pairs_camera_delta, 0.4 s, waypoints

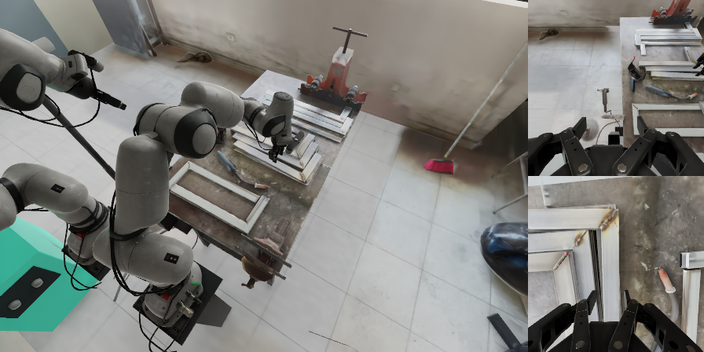R 67 -93 1134, -1 58 82, -57 67 -48, 55. L -549 -268 862, 25 13 96, 87 40 -28, 89. Camera 971, 0 -56 -83

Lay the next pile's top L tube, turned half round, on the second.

R: position x=+1 y=+32 z=+41 rotation rx=+0.6 ry=+0.5 rz=-0.6 grip=+1
